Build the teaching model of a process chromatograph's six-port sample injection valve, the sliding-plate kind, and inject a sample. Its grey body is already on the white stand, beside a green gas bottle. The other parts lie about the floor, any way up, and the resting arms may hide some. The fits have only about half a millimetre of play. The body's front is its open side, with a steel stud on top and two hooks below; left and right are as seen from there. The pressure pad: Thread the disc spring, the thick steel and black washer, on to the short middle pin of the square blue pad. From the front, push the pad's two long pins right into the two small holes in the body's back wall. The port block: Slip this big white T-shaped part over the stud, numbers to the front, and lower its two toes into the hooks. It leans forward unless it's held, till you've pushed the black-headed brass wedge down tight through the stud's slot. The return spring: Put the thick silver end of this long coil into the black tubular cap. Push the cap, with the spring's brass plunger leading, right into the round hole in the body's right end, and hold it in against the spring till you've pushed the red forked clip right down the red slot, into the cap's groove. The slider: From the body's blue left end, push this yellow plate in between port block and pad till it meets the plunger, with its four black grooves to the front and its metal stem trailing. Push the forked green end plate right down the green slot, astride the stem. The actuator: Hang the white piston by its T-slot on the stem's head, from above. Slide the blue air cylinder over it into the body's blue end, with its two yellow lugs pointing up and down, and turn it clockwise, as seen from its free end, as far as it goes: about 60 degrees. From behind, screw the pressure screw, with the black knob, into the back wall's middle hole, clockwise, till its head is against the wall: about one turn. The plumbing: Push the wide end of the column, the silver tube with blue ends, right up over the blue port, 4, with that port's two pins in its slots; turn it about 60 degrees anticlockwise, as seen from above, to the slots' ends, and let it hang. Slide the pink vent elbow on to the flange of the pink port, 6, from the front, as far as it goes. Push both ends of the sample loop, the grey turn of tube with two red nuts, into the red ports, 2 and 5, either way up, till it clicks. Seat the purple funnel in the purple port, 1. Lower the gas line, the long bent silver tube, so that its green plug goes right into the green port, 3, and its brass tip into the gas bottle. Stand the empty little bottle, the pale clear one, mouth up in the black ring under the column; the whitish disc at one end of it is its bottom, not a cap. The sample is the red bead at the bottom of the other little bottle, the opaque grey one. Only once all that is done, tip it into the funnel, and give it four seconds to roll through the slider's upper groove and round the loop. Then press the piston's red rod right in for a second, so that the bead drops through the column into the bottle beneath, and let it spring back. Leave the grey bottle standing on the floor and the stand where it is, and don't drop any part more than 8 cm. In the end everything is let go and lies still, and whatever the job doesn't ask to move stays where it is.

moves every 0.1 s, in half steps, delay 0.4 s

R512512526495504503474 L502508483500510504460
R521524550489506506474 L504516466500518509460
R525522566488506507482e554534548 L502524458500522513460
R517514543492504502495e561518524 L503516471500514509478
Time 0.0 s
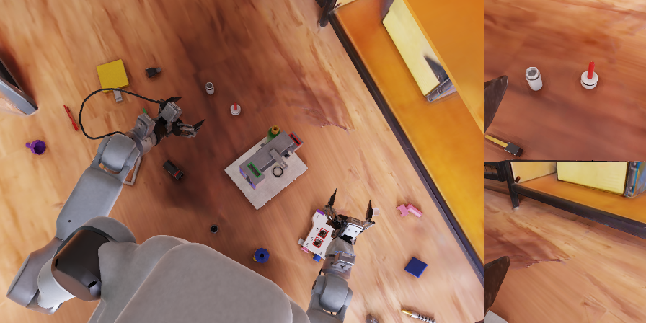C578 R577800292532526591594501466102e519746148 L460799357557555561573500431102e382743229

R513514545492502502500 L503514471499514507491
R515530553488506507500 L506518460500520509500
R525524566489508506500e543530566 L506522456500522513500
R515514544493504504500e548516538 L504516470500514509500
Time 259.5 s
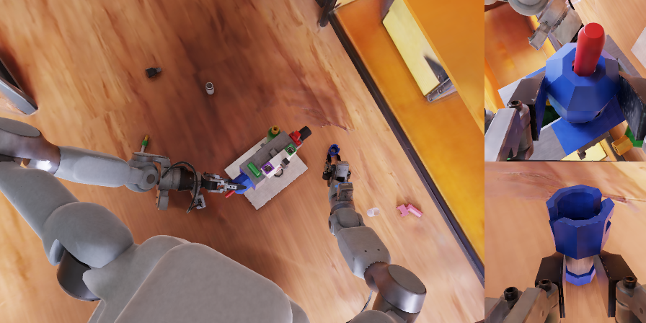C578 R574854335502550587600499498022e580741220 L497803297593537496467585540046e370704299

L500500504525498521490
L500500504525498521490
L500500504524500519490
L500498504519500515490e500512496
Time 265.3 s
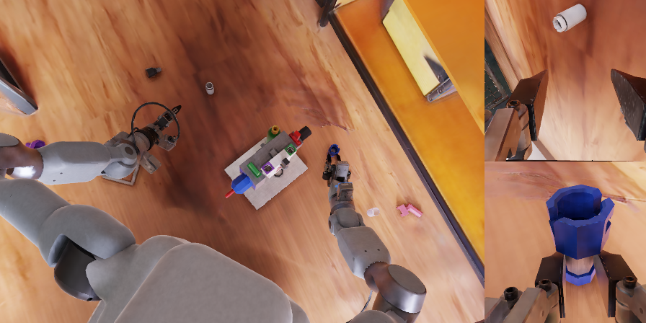C578 R574854335502550587600499499022e580741220 L441823365540559570440575472047e364703291

L468522538494480494500
L461530546493472490500
L473522538496480493500
L472522540494480494500
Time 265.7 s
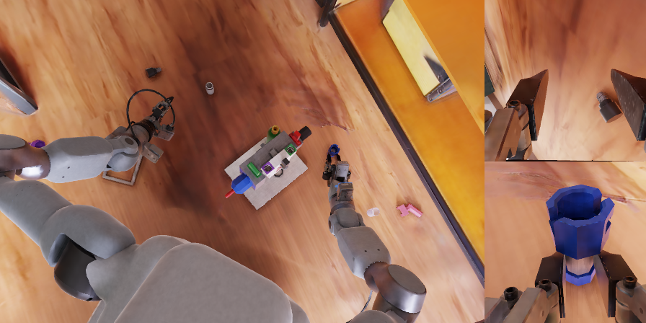C578 R574854335502550587600499499022e580741220 L435827373532560574450577459047e366708291

L462530548493470490500
L475516538497480495500e513530491
L476518536494480494500e513530491
L464528542492470489500
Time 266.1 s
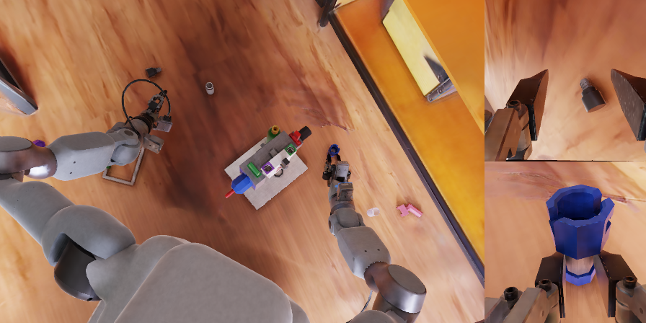C578 R574854335502550587600499499022e580741220 L428833380524562575462577449047e368713291

L462530551492466489500
L462524551493468490500
L478510535497480495500
L480510529495482496500
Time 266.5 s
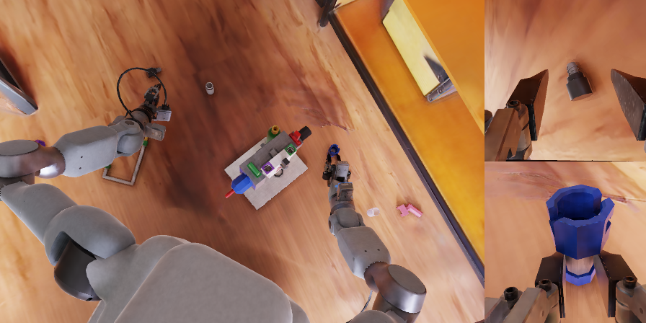C578 R574854335502550587600499499022e580741220 L423838388514565575477576439047e371718290

L479516528492478493500
L479510532496478493500
L486506521498488496500
L489508513496490497500
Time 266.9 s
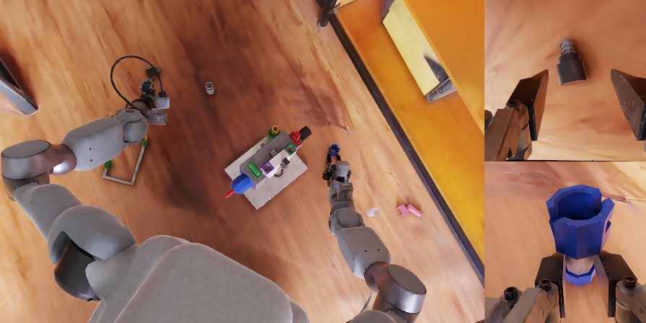C578 R574854335502550587600499499022e580741220 L417842395505568573494573432047e376724291

L488506516496488497500
L491506516498488496500
L490506515498490496500
L489506513496490497500
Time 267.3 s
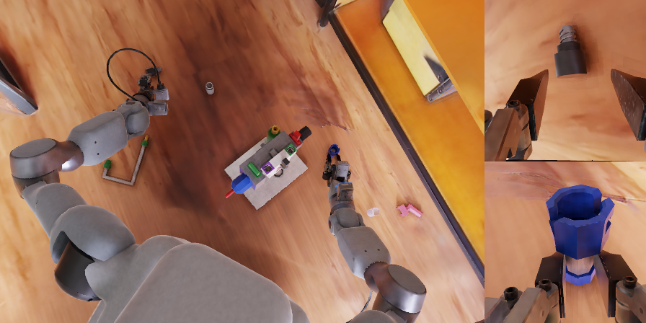C578 R574854335502550587600499499022e580741220 L414844400499571571505571429047e380727292

L490504515498490496500
L493504513499490498500
L494504506
hold
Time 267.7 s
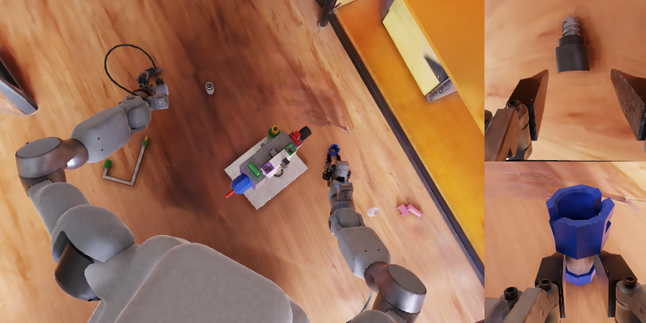C578 R574854335502550587600499499022e580741220 L412846402496572569512569428047e382729293

hold
hold
hold
hold
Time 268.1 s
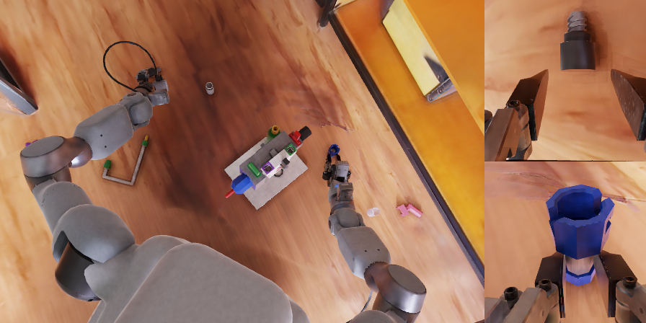C578 R574854335502550587600499499022e580741220 L412846404493573568516568429047e384730294

hold
L500514512500500500493
L497524520500500500493
L493524520
L487518518501498502500
L491514516
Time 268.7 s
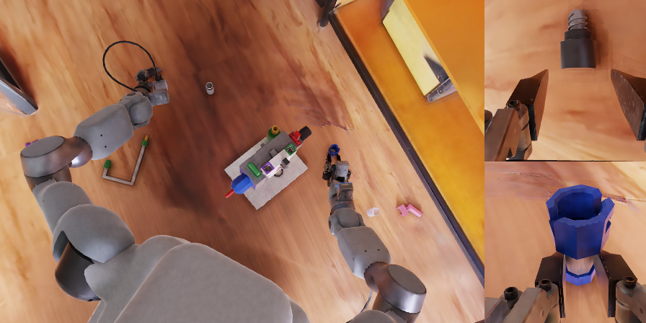C578 R574854335502550587600499499022e580741220 L411847405493573568517568429046e385730294

L495512512
L496506505
L496508505
L499510510
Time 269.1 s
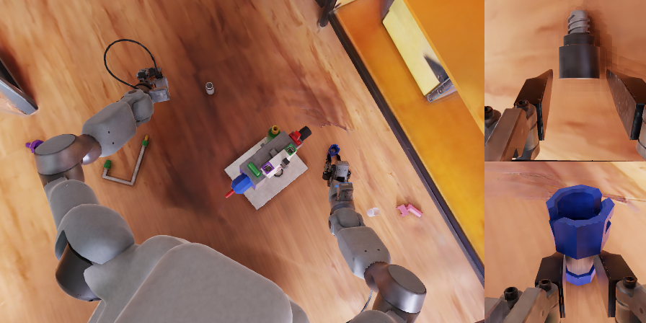C578 R574854335502550587600499499022e580741220 L411851408493573568517568429041e391733296

L499512510
L496508509
L497506504500500500460
L498502501500500500460
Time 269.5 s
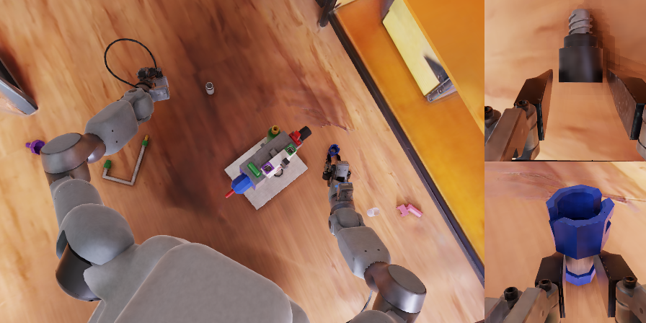C578 R574854335502550587600499499021e580741220 L410853410492573568518568429041e394735297

L500500500500500500470
L500500500500500500469
L500500500500500500469
hold
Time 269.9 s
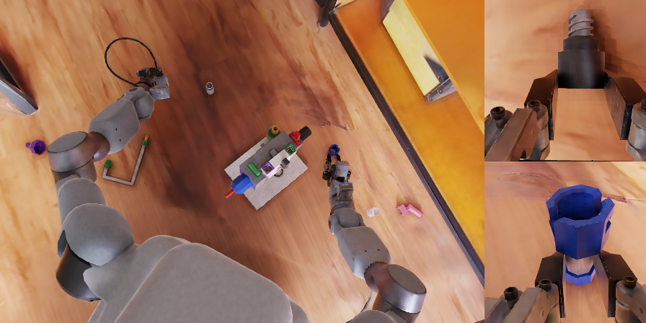C578 R574854335502550587600499499021e580741220 L410854411492573568518568429032e396736298

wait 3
L499488498
L501478497
L516472475490506499490
L535472451479510495490
L532478467486508496490
L539492467483510493490
L544506451470514491490
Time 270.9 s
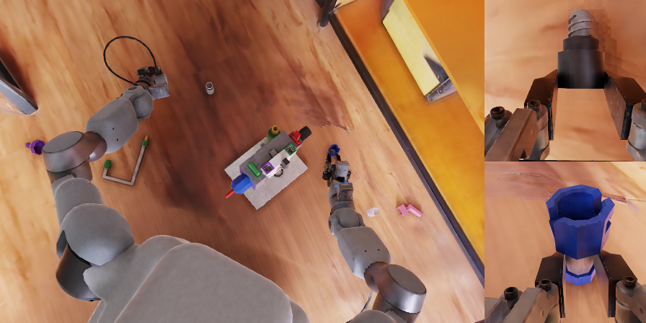C578 R574854335502550587600499499021e580741220 L410852410492574567518567428032e393734297

L542496456468516492490
L546492459468514492490
L547496456468514492490
L545496457468516492490
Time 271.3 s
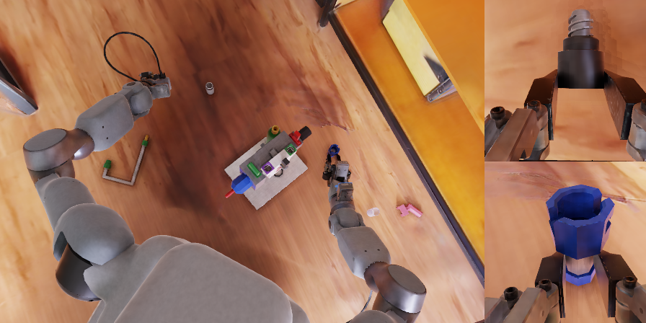C578 R574854335502550587600499499021e580741220 L416850401499584555515554417032e386728298

L538498457468514492490
L535498460469514494490
L523500479482508496490
L516500484486506496490
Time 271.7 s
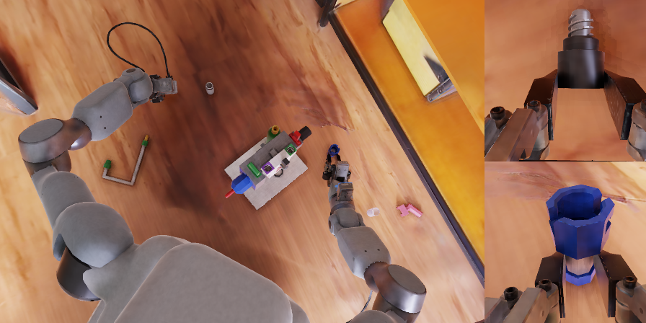C578 R574854335502550587600499499021e580741220 L426850390510594532509531405032e386724302

L517502473482508496490
L520502478482508496490
L515500485487506498490
L502508495
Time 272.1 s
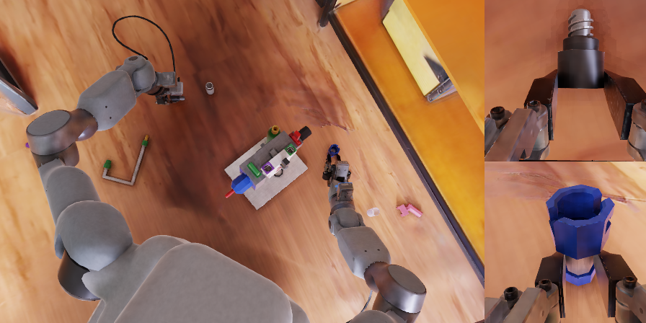C578 R574854335502550587600499499021e580741220 L433849383516598513502512401032e391723306

L497516499
L499518498
L497516499498500501490
L497510499
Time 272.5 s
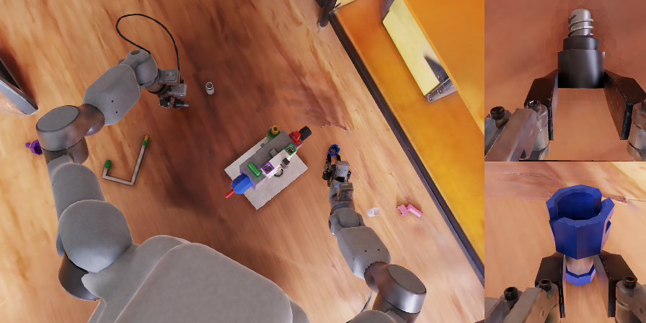C578 R574854335502550587600499499021e580741220 L437850378519598501498502400032e395724309

L496508500
L496508502
L498510501
L498508501
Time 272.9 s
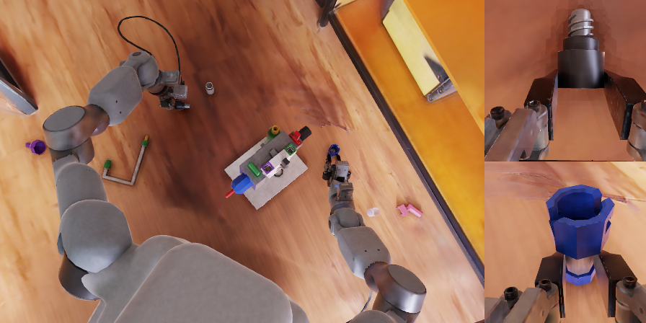C578 R574854335502550587600499499021e580741220 L437853378519598500498500400032e398725309

L496506502
L496502502
hold
hold
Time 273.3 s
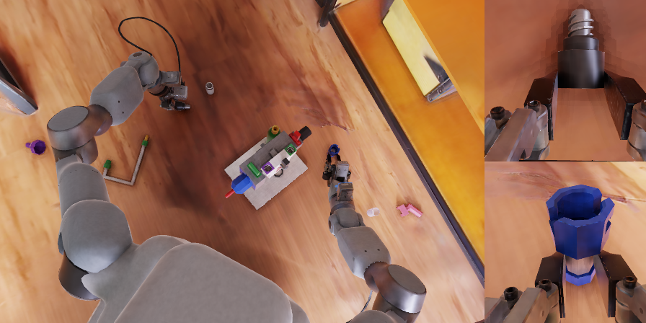C578 R574854335502550587600499499021e580741220 L437854378519598500498500400032e400726309

hold
L498502501500502500514
L498500501500502500510
L497500499500500500509
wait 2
